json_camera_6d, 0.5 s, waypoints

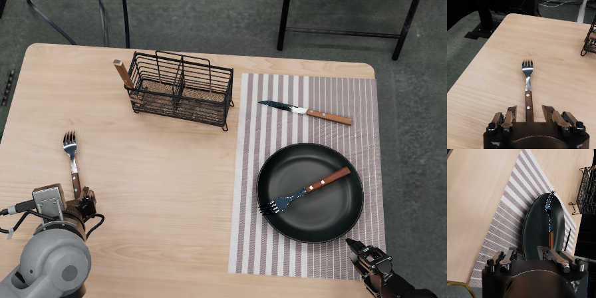R 232 182 984, -33 -36 87, -28 -85 -45, 33. L -291 83 1048, -17 -28 95, 97 -22 11, 42. Camera 1030, 0 -43 -90
{"right": {"position": [0.232, 0.182, 0.984], "rotation": [-0.900, 0.395, -0.183, -0.280, -0.847, -0.451], "gripper": 0.033}, "left": {"position": [-0.291, 0.083, 1.048], "rotation": [-0.182, -0.935, -0.305, 0.968, -0.225, 0.111], "gripper": 0.042}}

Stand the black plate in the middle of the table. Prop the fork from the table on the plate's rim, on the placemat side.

{"right": {"position": [0.219, 0.169, 1.021], "rotation": [-0.899, 0.399, -0.180, -0.285, -0.846, -0.451], "gripper": 0.025}, "left": {"position": [-0.297, 0.073, 1.080], "rotation": [-0.183, -0.933, -0.309, 0.968, -0.225, 0.107], "gripper": 0.033}}
